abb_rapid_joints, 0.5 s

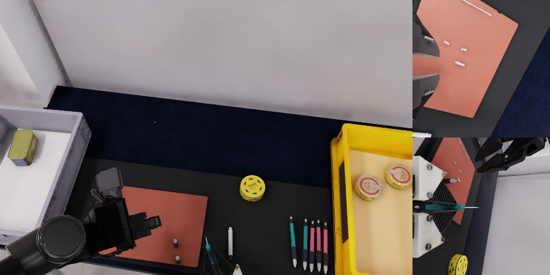R joints 0 -20 59 -63 -20 -33 -19, 422 14 88, 85 47 -24, 49 -87 0, 10. L joints -27 41 -54 -92 108 16 54, 468 178 103, 41 -9 -91, 36 -90 26, 25. Camera 167 -16 1001, 54 9 -83, 16 -99 0
T_ROB_R: MoveAbsJ [-0.3,-20.4,59.4,-63.3,-19.7,-32.5,-19.3], vmax, fine, tool0;
T_ROB_R: g_MoveTo 9.8;
T_ROB_L: MoveAbsJ [-26.6,41.3,-54.1,-92.4,108.3,16.1,53.6], vmax, fine, tool0;
T_ROB_L: g_MoveTo 25.4;

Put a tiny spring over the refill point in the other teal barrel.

T_ROB_R: g_MoveTo 0.0;
T_ROB_L: MoveAbsJ [-25.9,43.2,-68.5,-86.6,73.2,11.5,36.8], vmax, fine, tool0;
T_ROB_L: g_MoveTo 26.3;
